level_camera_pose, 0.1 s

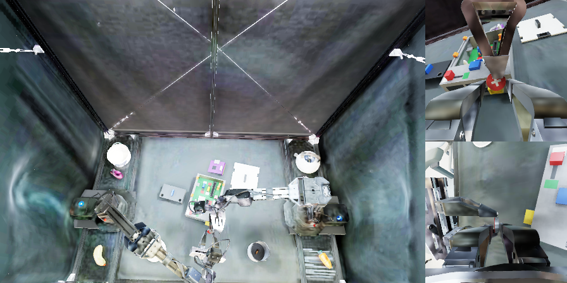R 15 1144 137, -33 82 -47, 4 51 86, 9. L 9 1158 119, 10 29 95, 94 28 -19, 23. Camera 1251, 2 89 45, 100 -2 0
R504786284467582453504551586009 L502789280510529595594528481023

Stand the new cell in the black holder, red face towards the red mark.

R504786284467582453504551586000 L502789280510529595594528481009
